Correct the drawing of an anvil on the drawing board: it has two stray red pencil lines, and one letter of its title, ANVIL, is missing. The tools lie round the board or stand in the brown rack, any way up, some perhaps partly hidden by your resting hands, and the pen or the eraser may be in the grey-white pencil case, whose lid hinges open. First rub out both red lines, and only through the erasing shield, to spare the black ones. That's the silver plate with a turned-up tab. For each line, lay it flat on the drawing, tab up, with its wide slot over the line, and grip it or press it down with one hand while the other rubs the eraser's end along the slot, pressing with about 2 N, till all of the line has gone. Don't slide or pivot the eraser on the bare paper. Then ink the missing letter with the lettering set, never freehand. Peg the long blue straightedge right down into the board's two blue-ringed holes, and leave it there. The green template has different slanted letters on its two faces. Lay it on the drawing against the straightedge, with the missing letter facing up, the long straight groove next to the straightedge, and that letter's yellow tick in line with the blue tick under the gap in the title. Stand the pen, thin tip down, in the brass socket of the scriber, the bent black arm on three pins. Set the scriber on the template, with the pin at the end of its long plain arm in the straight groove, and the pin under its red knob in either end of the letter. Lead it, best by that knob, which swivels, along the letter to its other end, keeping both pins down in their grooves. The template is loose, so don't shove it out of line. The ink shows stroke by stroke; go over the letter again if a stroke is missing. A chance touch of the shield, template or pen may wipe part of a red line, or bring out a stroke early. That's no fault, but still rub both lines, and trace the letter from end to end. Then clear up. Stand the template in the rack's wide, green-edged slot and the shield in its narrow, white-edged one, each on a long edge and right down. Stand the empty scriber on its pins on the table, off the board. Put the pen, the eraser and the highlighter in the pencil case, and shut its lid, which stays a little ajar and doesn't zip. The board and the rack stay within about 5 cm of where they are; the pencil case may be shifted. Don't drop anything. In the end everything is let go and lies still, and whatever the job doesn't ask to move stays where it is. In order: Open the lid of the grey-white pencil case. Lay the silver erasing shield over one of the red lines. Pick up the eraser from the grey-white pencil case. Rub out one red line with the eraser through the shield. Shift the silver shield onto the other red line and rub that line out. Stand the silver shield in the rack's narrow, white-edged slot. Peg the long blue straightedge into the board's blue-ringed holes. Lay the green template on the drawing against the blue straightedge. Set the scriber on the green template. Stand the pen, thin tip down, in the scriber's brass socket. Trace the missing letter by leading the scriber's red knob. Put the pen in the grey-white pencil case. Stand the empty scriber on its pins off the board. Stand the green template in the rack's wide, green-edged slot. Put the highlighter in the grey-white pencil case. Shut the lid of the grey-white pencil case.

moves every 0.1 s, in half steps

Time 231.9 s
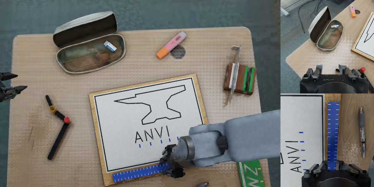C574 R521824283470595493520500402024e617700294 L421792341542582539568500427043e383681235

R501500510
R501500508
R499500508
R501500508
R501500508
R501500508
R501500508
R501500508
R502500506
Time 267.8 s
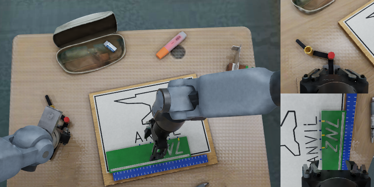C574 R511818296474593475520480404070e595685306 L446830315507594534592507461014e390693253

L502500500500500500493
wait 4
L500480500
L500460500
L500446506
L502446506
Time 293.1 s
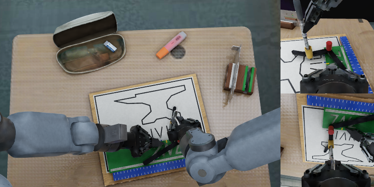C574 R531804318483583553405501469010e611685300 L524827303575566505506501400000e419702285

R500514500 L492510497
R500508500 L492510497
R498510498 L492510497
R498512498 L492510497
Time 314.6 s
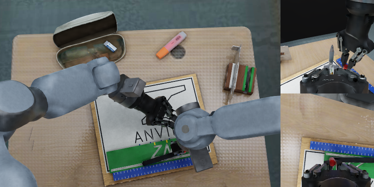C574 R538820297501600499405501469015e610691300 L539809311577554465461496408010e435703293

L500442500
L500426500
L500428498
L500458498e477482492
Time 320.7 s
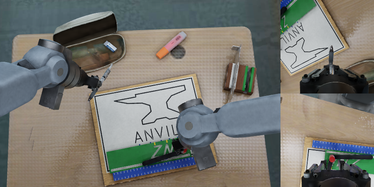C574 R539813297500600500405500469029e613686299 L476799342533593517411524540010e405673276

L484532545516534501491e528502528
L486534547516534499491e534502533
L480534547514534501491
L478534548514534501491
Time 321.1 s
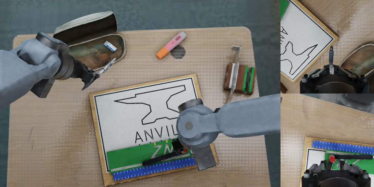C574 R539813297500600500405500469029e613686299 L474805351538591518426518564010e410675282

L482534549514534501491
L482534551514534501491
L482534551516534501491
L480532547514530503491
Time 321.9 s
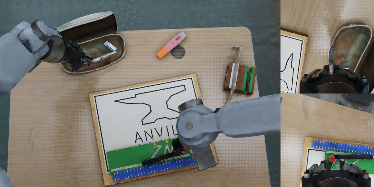C574 R539813297500600500405500469029e613686299 L469816365545588517455506589010e422685290

L497510516506512500491
L495512514504510502491
L495510512504510500491
L499508514504510500491
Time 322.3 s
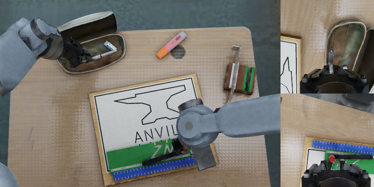C574 R539813297500600500405500469029e613686299 L469818368546587516463502593010e425688292

L495510512504508500491
L499508514504510500491
L498506506502506502491
L502502504
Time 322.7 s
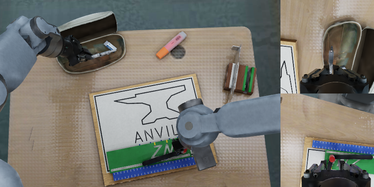C574 R539813297500600500405500469029e613686299 L468819370546587516467500595010e427691292

hold
hold
hold
L500518500500502498491
L498532502
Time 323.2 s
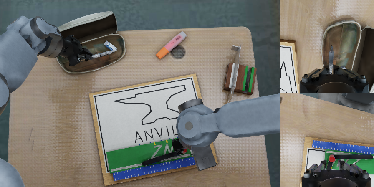C574 R539813297500600500405500469029e613686299 L468821370547587516469500595010e428693293

L494538500500500498491
L498526504
L498518506
L500514504
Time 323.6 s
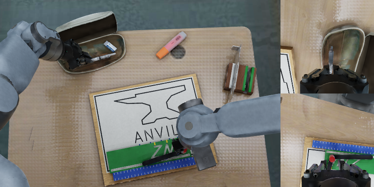C574 R539813297500600500405500469029e613686299 L467826370547587516469500595010e430699293

L500514502500500498491
L502514502
L500514502
L502512502
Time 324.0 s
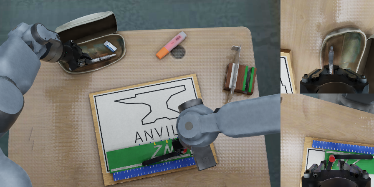C574 R539813297500600500405500469029e613686299 L467829370548586516469500595010e432702292

L502510502
L502504502
hold
hold
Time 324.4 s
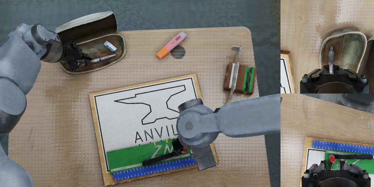C574 R539813297500600500405500469029e613686299 L467830371548586516469500595010e433704292

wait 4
L502500498500500498514
L502500500500500498510
L498500500500498500507
hold
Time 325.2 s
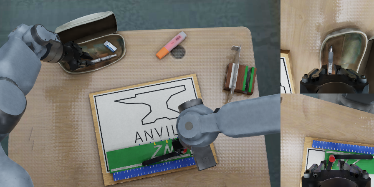C574 R539813297500600500405500469029e613686299 L467830371549586516468500595019e433704292

hold
hold
L488480497
L480460494
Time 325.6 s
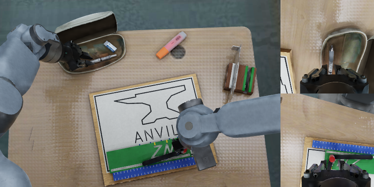C574 R539813297500600500405500469029e613686299 L466828370549586516468500595019e430701292

L476448494
L483450489
L493472491
L500492494
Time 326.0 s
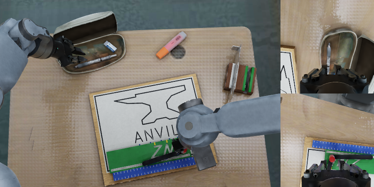C574 R539813297500600500405500469029e613686299 L463820370549586517467500595019e425693291

L502504494
L500502496
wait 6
R499500510500510500500
R496500520500518500500
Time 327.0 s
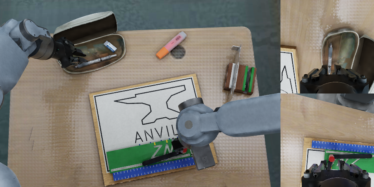C574 R538812298500600499404500474029e613686299 L463820369549586516468500595019e425693291

R498502528500518500500
R501502516500510498500
R501502514500508498500
R499502512500510500500
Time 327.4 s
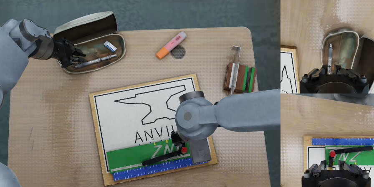C574 R538812301501600499402500481029e613686299 L463820369549586516468500595019e425693291

R499502518502512500500
R499502514500512500500
R501502514500512500500
R501502510500508500500
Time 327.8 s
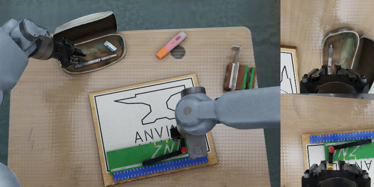C574 R538812304500600499401500489029e613687299 L463820369549586516468500595019e425693291

R502504504
R502504502
hold
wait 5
R500520498
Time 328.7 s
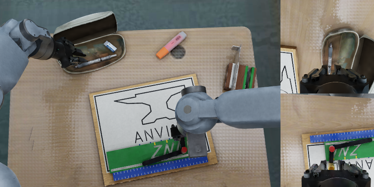C574 R538813305500600499400500490029e613688299 L463820369549586516468500595019e425693291

R500536498502502500500
R502538496
R502530496
R500524500
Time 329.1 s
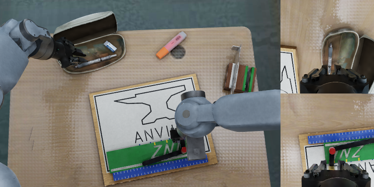C574 R538820304500600500400500491029e612692299 L463820369549586516468500595019e425693291

R500522500
R500518500
R502512498
R502512500
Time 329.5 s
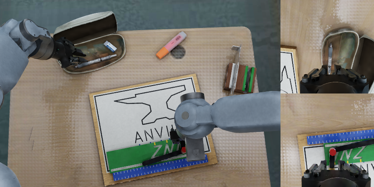C574 R538823304500600500400500491029e611693299 L463820369549586516468500595019e425693291

R500514500
R500516500
R500510498
R500506500500500498476
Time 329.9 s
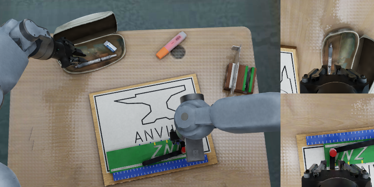C574 R538825304500600500400500491025e610695299 L463820369549586516468500595019e425693291

R500502500500500498476
R500500500500500500485e504508496
R500500500500500500492e506508496
R500500498500500500492
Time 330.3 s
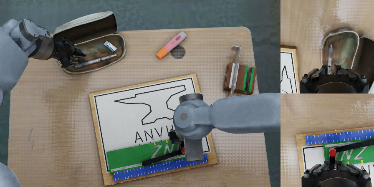C574 R538825304500600500400500491014e610696299 L463820369549586516468500595019e425693291

R502500498500500500492
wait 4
R500480498
R500460500
R496448502
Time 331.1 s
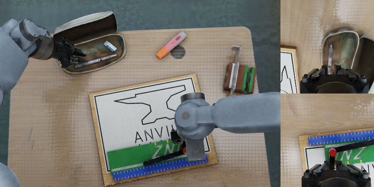C574 R539821304501600500400501491014e612694298 L463820369549586516468500595019e425693291

R494446506
R496468504
R496488502
R498496500
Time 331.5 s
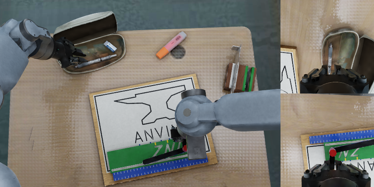C574 R538816304500600500400500491014e614690298 L463820369549586516468500595019e424692291

hold
hold
R500498504
R500498504
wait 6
R526502496502490500490 L516500475500502502506
R555506492502480500490 L532498448500504504506
R567508485500478500490 L543496433496506504500
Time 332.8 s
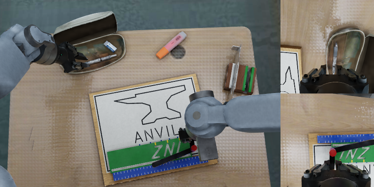C574 R544816304500600501401500484014e617689296 L465820365547587517468499595023e422689290

R563506485500478502490 L548496430494504502507
R563506487502476502490 L546496431496504502506
R563506485502478500490e553494460 L542498431496506504500
R563506485502478500490e551496458 L543496433496504504507
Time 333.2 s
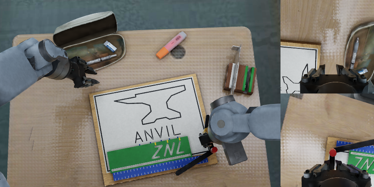C574 R559817303499600503406500465014e629685289 L473819351544589513471500596031e419681289

R562508483500478502490 L545494433498504504506
R562508481500478500490 L541496433498504504500
R561506487502478500490 L544496431496504502507
R561506485502478502490 L542496431496504504507e489492491
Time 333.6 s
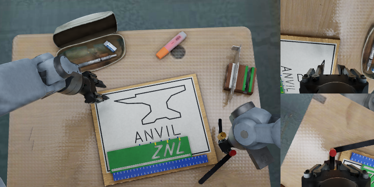C574 R570819300497600504413500452014e636683281 L480818340542590511472501596037e418677288

R561508487500480502490 L539496433496506504505
R539514489500486500490 L545494435496506502507
R520522498500494500490 L543494437498504504506
R510526497500496500490e487498517 L543494435
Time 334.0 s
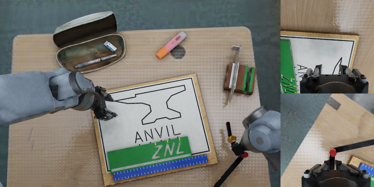C574 R578822299496600504418499443014e641681277 L488818326538592509475501597046e417675287

R508518495e484492519 L545494433496504502507
R504504498 L545494433496504504506
R500500504 L545494437498506504505
L545494433496506502507
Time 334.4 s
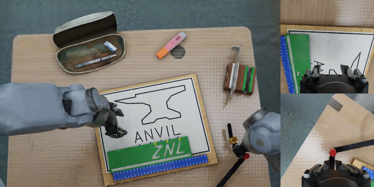C574 R579823298497600504419499442014e639680279 L495817315536593506477502597053e418675288

L543494435496504504506
Re489488515 L541494441
Re487486517 L529496458e502512502
L521498464498502502507
